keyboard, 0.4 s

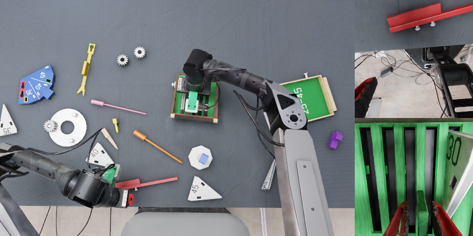R 44 949 197, -2 99 -17, -99 0 12, 20. L -194 838 -150, 7 97 -25, 99 -9 -6, 98. Camera 995, -1 99 11, 100 1 0

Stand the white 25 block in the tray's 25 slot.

R> a1 r18 w3
